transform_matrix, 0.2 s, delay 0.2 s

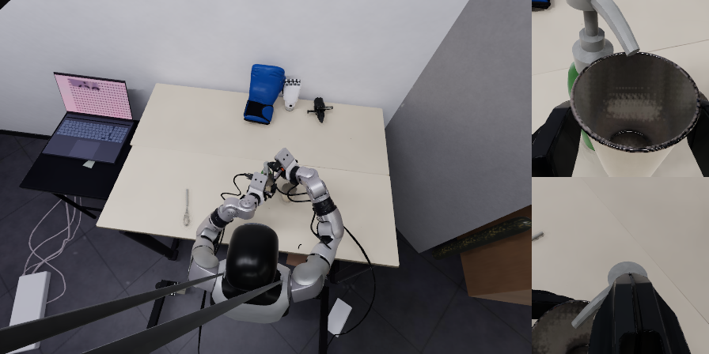R 400 -4 222, 45 79 -42, 86 -51 -2, 0. L 356 -1 164, 83 -34 -43, -34 -94 9, 58. Camera -96 -24 1053, 47 3 -88, 11 -99 2
right matrix: 0.225 0.863 0.453 0.400 0.355 -0.506 0.786 -0.004 0.907 -0.016 -0.420 0.222; gripper: 0.000
left matrix: 0.436 -0.339 0.834 0.356 -0.074 -0.937 -0.342 -0.001 0.897 0.087 -0.434 0.164; gripper: 0.058

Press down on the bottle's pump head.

right matrix: 0.211 0.864 0.457 0.398 0.351 -0.503 0.789 -0.005 0.912 -0.006 -0.410 0.242
left matrix: 0.435 -0.338 0.835 0.356 -0.074 -0.937 -0.341 -0.001 0.898 0.086 -0.432 0.164; gripper: 0.017
